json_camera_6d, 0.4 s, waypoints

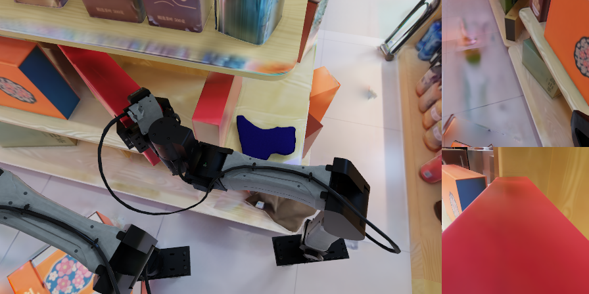R -196 -86 615, -65 -63 42, 76 -60 27, 79. L -518 12 494, -76 -12 63, 47 -78 41, 98. Camera 1103, -2 -47 -88
{"right": {"position": [-0.196, -0.086, 0.615], "rotation": [-0.079, -0.495, -0.865, 0.756, -0.595, 0.271], "gripper": 0.079}, "left": {"position": [-0.518, 0.012, 0.494], "rotation": [-0.444, -0.612, -0.654, 0.469, -0.781, 0.412], "gripper": 0.098}}

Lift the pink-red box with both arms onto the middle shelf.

{"right": {"position": [-0.194, -0.087, 0.613], "rotation": [-0.071, -0.491, -0.868, 0.762, -0.588, 0.271], "gripper": 0.039}, "left": {"position": [-0.518, 0.012, 0.494], "rotation": [-0.444, -0.612, -0.654, 0.469, -0.781, 0.412], "gripper": 0.098}}
